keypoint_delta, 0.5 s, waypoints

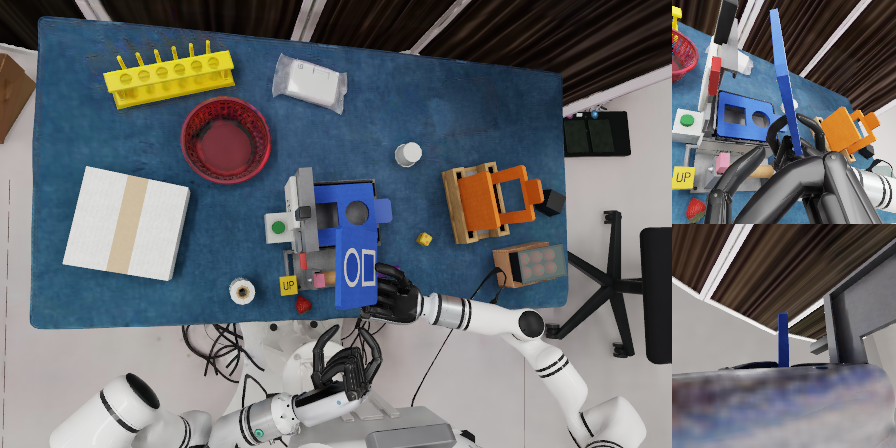R 250 715 -23, -44 -52 73, -78 62 -3, 8, tips -8 101 110, -28 110 142, -26 72 85, -38 80 64, -56 81 57. L 194 665 -118, 35 44 82, 85 -52 -8, 32, tips 24 95 113, 48 127 137, 41 79 83, 54 82 67, 68 86 54. Camera 949, 25 97 6, 97 -25 0

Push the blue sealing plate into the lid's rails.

R500500500493504500506494500i500500500 L514492515501500500499518488t500500500i500500500m500500500
